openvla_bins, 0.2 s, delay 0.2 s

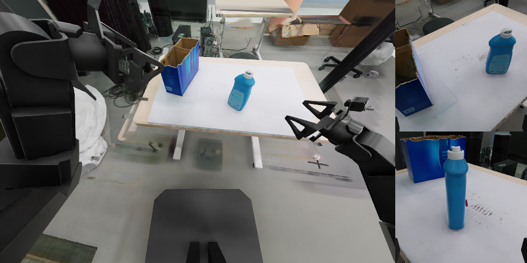R 330 -68 411, -60 -62 50, 80 -54 28, 99. L -120 -171 287, 60 -36 72, 72 63 -29, 100. Base. Camera 485, -1 -50 -87

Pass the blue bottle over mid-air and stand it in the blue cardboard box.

119 124 139 128 126 126 253 129 124 131 126 121 141 253 128 128 128
